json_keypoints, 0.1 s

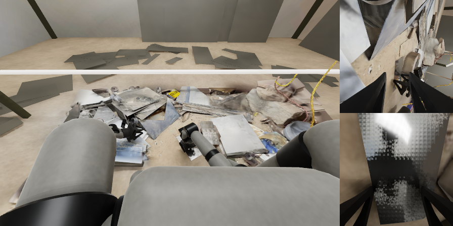R 435 -68 16, 11 -6 -99, 45 -88 11, 70. L 489 241 124, 50 -70 -51, 31 -40 86, 35. Base. Camera 63 59 738, 69 0 -72, 1 -100 0
{"right": {"points": [421.2, -60.2, 135.4, 414.3, -28.1, 11.5, 455.4, -107.9, 21.4]}, "left": {"points": [428.9, 325.4, 185.0, 497.8, 230.4, 147.9, 480.8, 252.3, 100.7]}, "base": [0.0, 0.0, 0.000]}

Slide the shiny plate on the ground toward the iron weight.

{"right": {"points": [424.4, -63.9, 135.0, 420.2, -37.0, 11.2, 454.9, -110.3, 21.0]}, "left": {"points": [428.8, 325.5, 184.9, 497.8, 230.4, 148.1, 480.8, 252.3, 100.6]}, "base": [0.3, -0.2, -0.001]}
